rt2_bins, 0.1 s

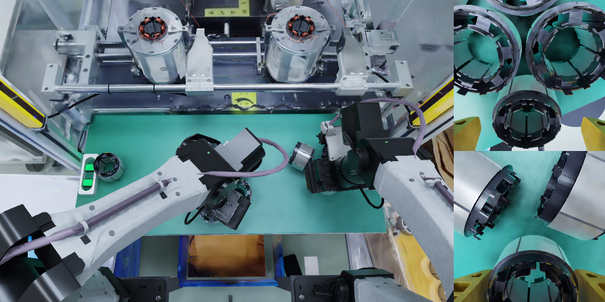R 238 -218 54, 16 3 -99, 13 -99 -1, 60. L 182 29 62, 0 -2 -100, -51 -86 2, 76. Camera 52 6 722, 35 0 -94, -1 -100 0

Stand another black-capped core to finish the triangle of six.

0 126 130 137 127 128 139 205 130 138 133 126 123 134 50
